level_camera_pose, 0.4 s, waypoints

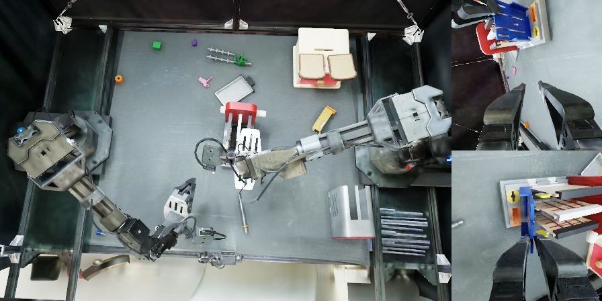R 48 920 234, -7 93 35, 13 -34 93, 4. L -95 921 155, 41 47 78, -18 88 -44, 16. Camera 1035, -1 97 26, 100 1 0
R512730308493593535513466593004 L476730289541547578482588456016

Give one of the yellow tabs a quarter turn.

R510729308497594534512467594000 L476730289542547578481588456017
